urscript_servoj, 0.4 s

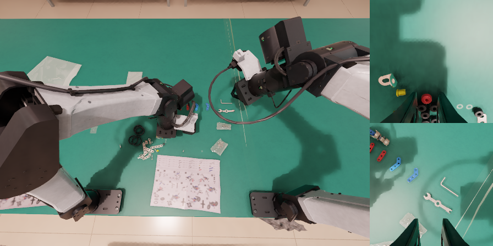R joints 21 85 68 -45 -7 -12, 331 -161 160, 39 28 -88, 58 -82 0, 22. L joints -44 113 73 -51 0 46, 248 67 15, 0 1 -100, -100 1 0, 21. Camera 52 -3 556, 39 2 -92, 2 -100 -1
servoj([0.3636, 1.4913, 1.1873, -0.7858, -0.1230, -0.2162]) # right
rq_move(198) # right
servoj([-0.7744, 1.9767, 1.2799, -0.8880, -0.0030, 0.8037]) # left
rq_move(201) # left

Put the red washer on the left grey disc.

rq_move(196) # right
servoj([-0.7732, 1.9982, 1.2955, -0.8939, -0.0026, 0.7962]) # left
rq_move(203) # left
